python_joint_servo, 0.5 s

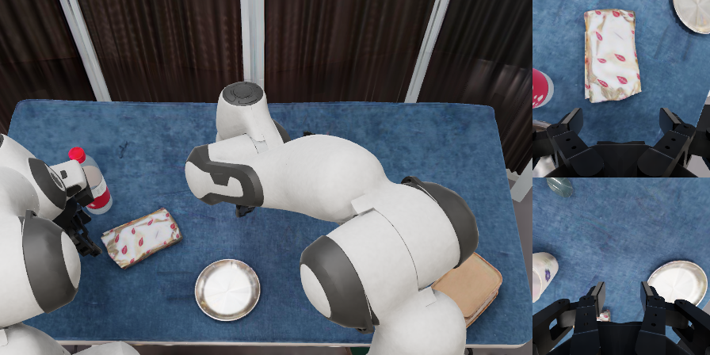R joints 19 7 10 -133 7 135 45, 433 7 143, -11 7 -99, -92 -40 7, 40. L joints 24 -3 -7 -153 -27 137 57, 372 309 104, -6 -33 -94, -89 -41 20, 85. Camera -204 -56 1359, 50 0 -87, 0 -100 0
right.servo_j([0.334, 0.117, 0.173, -2.313, 0.124, 2.363, 0.790])
right.gripper.move(0.040)
left.servo_j([0.412, -0.057, -0.122, -2.665, -0.466, 2.396, 0.989])
left.gripper.move(0.085)

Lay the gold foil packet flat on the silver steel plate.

right.servo_j([0.403, 0.337, 0.201, -2.080, 0.105, 2.324, 0.850])
left.servo_j([0.413, -0.110, -0.127, -2.712, -0.423, 2.432, 0.938])
